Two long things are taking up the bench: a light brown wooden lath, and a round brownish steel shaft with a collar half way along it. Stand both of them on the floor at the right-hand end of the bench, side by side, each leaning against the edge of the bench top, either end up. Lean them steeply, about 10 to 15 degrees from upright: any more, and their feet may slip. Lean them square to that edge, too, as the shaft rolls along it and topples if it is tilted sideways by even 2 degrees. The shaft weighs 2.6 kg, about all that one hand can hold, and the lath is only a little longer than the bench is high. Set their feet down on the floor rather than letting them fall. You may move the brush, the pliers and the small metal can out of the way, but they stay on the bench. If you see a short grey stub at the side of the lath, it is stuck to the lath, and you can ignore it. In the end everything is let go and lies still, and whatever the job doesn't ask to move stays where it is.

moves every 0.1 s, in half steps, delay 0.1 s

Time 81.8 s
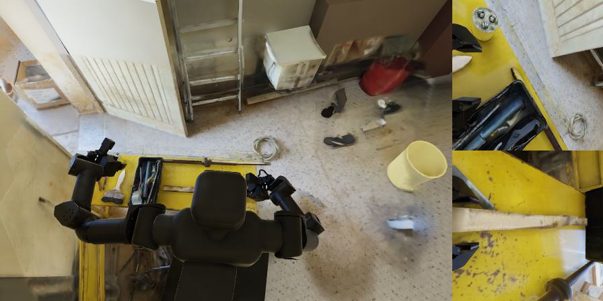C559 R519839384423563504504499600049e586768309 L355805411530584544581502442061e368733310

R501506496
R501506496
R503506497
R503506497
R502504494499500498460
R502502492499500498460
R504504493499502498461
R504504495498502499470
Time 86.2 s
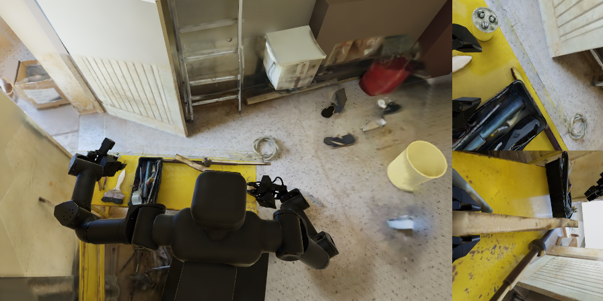C559 R531823382417543537542503591030e594765285 L355805411530584544581502442061e368733310

R566496471491560531490
R564488470491560531490
R566482471490560530490
R567478469488558530490
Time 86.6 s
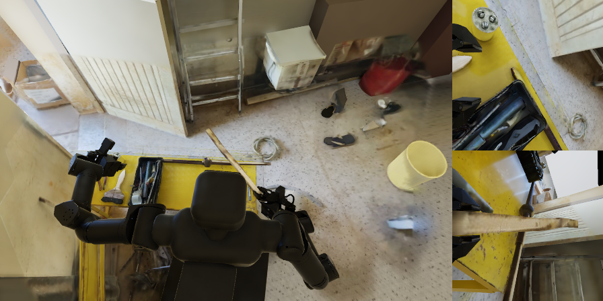C559 R544821378433528569574520564030e589763266 L355805411530584544581502442061e368733310

R564476470484558529490
R562478470482558528490
R556478470480556528490
R554482471477554529490
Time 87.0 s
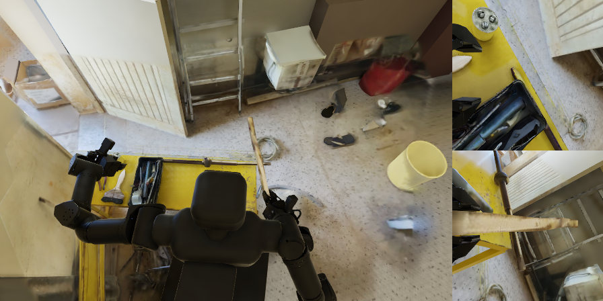C559 R558816373462526589587543525030e580759250 L355805411530584544581502442061e368733310

R547488474473552530490
R542494476471548529490
R531506479466542532490e489484478
R523516484464538534490e504492493
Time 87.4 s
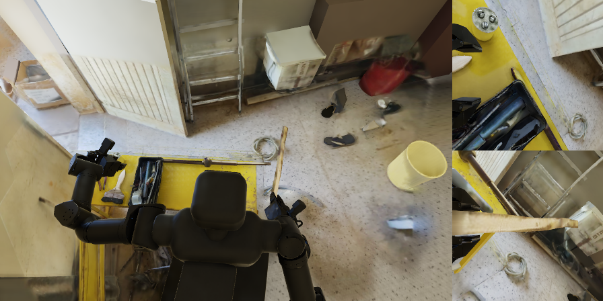C559 R568816369490541591576562481030e572756241 L355805411530584544581502442061e368733310

R506532487459530534490
R498540493457526536490
R490548499454520537490e516528538
R488550505454518537490e525534553
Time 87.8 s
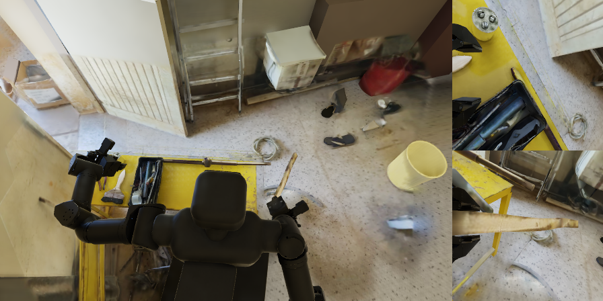C559 R569824365495567574549566443030e572757243 L355805411530584544581502442061e368733310

R482558505451516534490
R475560508451516534490
R470560510451516534490
R470560510451516534490e506542585
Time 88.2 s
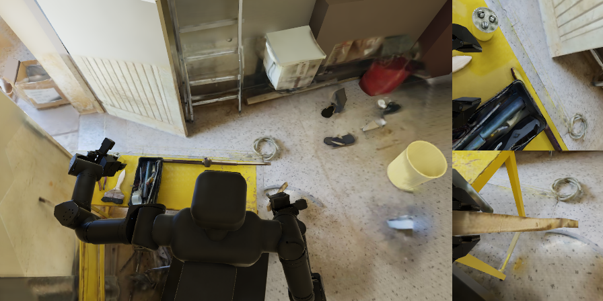C559 R566837363482587545524548416030e574765255 L355805411530584544581502442061e368733310

R470556512452520532490e507536587
R473554509451518528490
R476544510459516522490
R478536513466514518490
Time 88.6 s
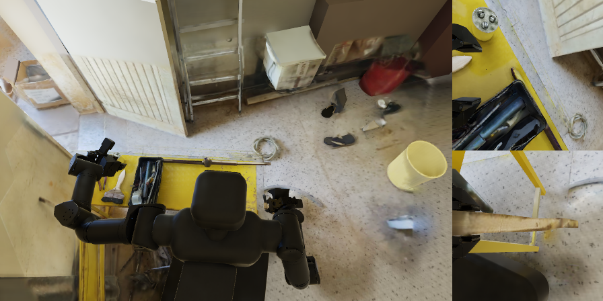C559 R560849363466593515503517402030e575772271 L355805411530584544581502442061e368733310

R485524510476508512490e520504549
R490516506486506506490e532496534
R499508502494500500490
R498504499
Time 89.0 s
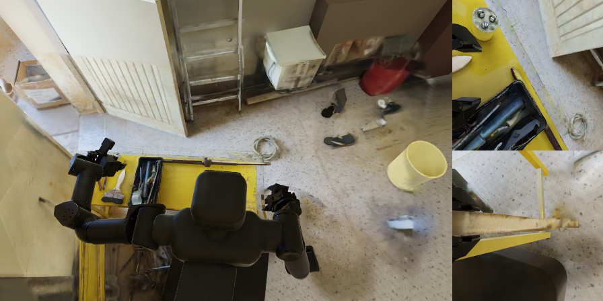C559 R558853364459591504495502400030e576774280 L355805411530584544581502442061e368733310

hold
hold
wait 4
R496502499
R492504500
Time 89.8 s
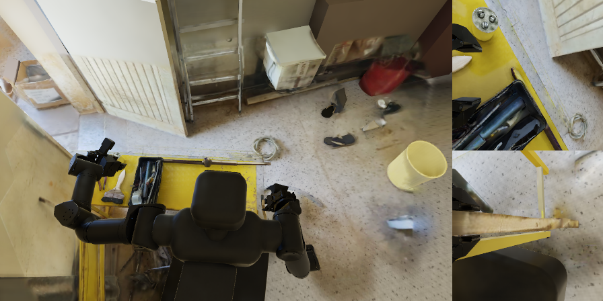C559 R557853364459591503496501400030e577774280 L355805411530584544581502442061e368733310

R484510500
R479514502e513496506
R481516501e518494509
R490516499
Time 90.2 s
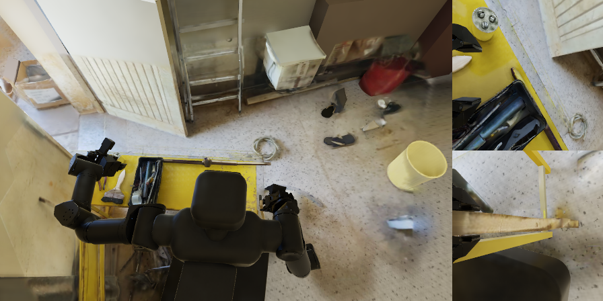C559 R554855364459591503496502400030e577773281 L355805411530584544581502442061e368733310

R490512499501500498490
R489508501
R489504501501500498490
R489504501
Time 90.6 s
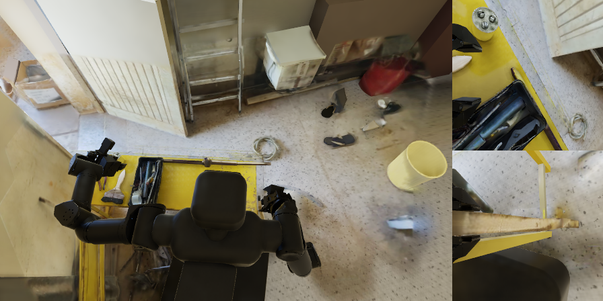C559 R553857364460592503496502400030e578773282 L355805411530584544581502442061e368733310

R494504500e507498504
R498502501e510496503
hold
hold
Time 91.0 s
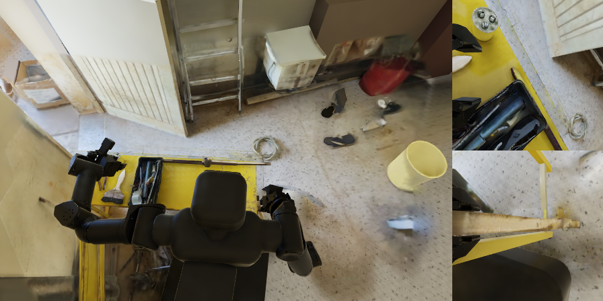C559 R552857364460592503497502400030e579773282 L355805411530584544581502442061e368733310

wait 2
R502502501501500498517
R502502501501500498517
R502502499500500500515
R501500498498500501505
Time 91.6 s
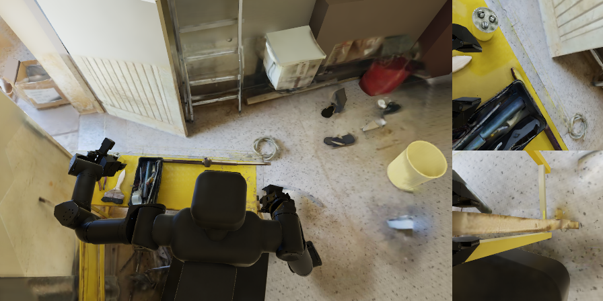C559 R552858365461592504496502400044e579773282 L355805411530584544581502442061e368733310

hold
hold
hold
hold
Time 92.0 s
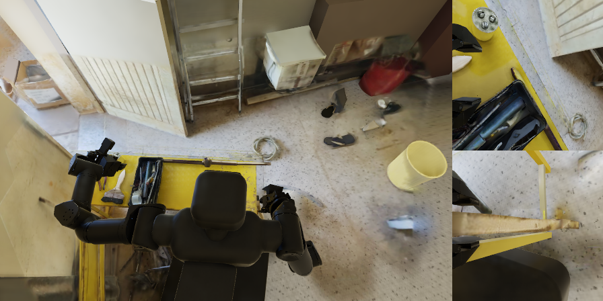C559 R552857365461592503496502400046e579773283 L355805411530584544581502442061e368733310

hold
hold
hold
R504494499 L513496504498504499490
R508488500 L525494507498508501490
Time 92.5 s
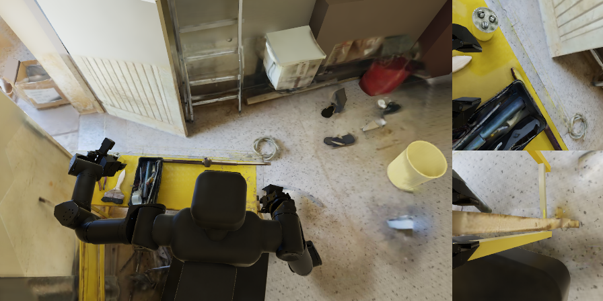C559 R552857364461592503496501400046e579773282 L356805411530585544581502442060e368733310

R519474499 L556488516498520506493
R527462499502502499500 L581486521496530507500
R536442506505504497500 L609486526495538511500
R535428510505506497500e536480481 L622488530494542513500
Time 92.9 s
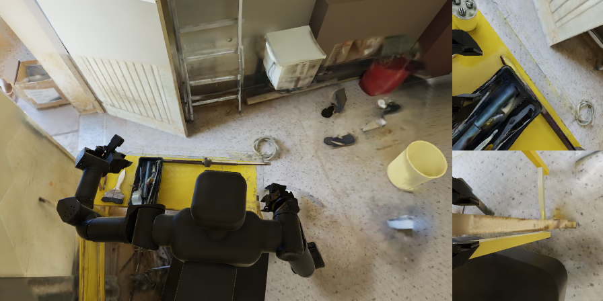C559 R556851365461592503496502400046e582772281 L367803413532587537571504430052e369733314

R530412521507508496500e535478485 L633494531494544513500
R524402525508508494500 L628498531496542513500
R505406543510510494500 L629504530495538511500
R492414558510510494500 L629508530495534509500
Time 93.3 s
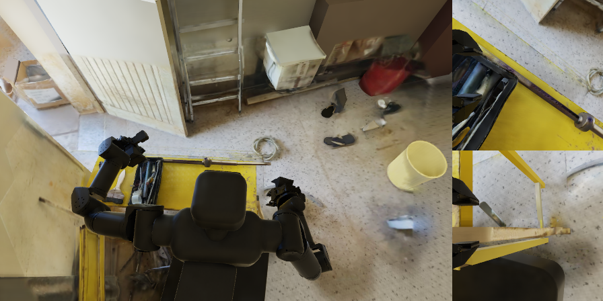C559 R562834369465593509490506401046e587769279 L392802419532592523547506412052e374737323

R467428580511508497500e510504563 L624518530495532511500
R450440596511508497500e507504587 L620526531494532513500
R440448604509506496500 L600548530495536517500
R435448608507504496500 L577564528498538522500
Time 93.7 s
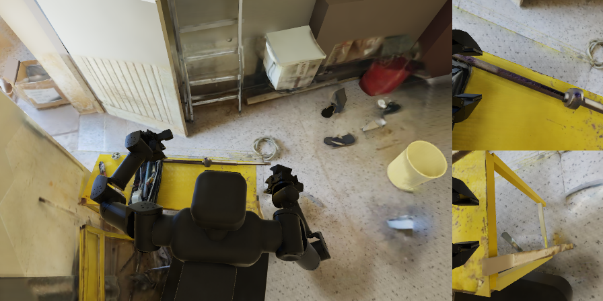C559 R556821384469593517482512402046e586770291 L416807426527595513524506403052e385743336

R432450610507504498500 L541576518497534526500
R434450612509506498500e472488617 L520578512499530527500
R441456600509506498500e479480604 L496560507498520520500
R451458588507504496500 L493542502498512514500
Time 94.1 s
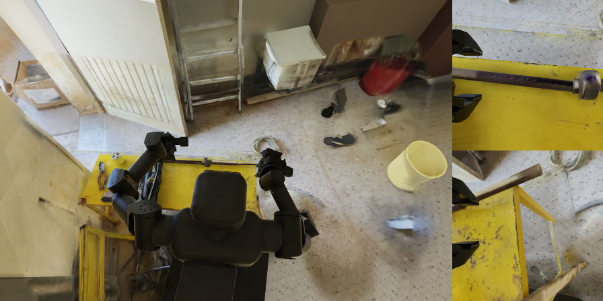C559 R544812405471593522478516404046e579770311 L424821429513599507500507400052e395746345

R464470561 L491518504500504508500
R472480540 L500506500
R489492518e508484525
R494496507e515488513
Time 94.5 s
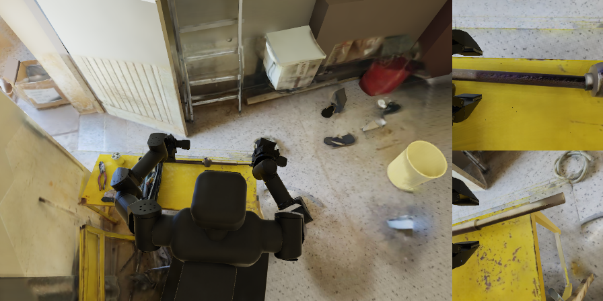C559 R538807416473593525476519405046e575768323 L423825430508599506496507400052e398746347

hold
hold
hold
hold
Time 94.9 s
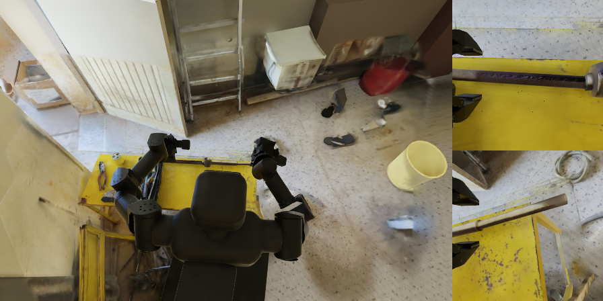C559 R538807416473593525477519405046e577766324 L423825430508599506496507400052e398746347

L502508501
L504516501
L502536499
L502550499
L501560496
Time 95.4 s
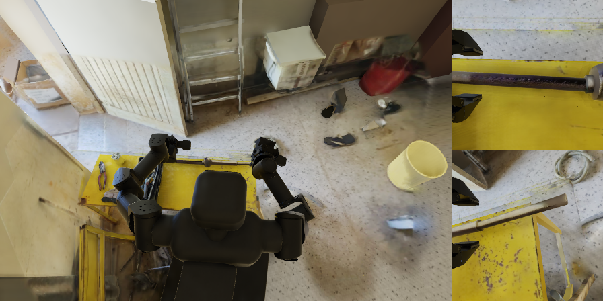C559 R538807416473593525477519405046e577766324 L424829431508599507495508400052e400747347

L500560494
L498546493
L497530495
L497514497
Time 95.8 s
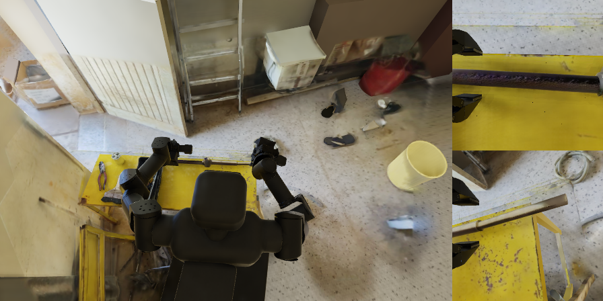C559 R538807416473593525477519405046e577766324 L425838430508599507496507400052e405750349

L497506497
hold
hold
L498502499500498500460
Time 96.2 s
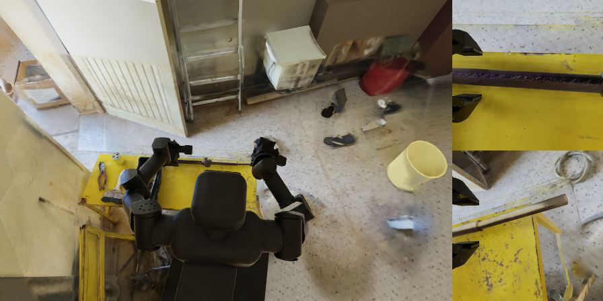C559 R538807416473593525477519405046e577766324 L425839430508599506496507400052e406750349

L498502499500498500460
L499500498500500500460
L499500496500500500478
L501498498500500500481
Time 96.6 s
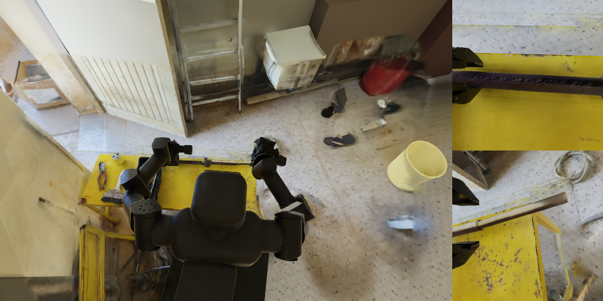C559 R538807416473593525477519405046e577766324 L425839431508599507496507400021e405750349

L500496500499502502481
L499488504500504506481
L500480508499506510490
L501474513501508513490
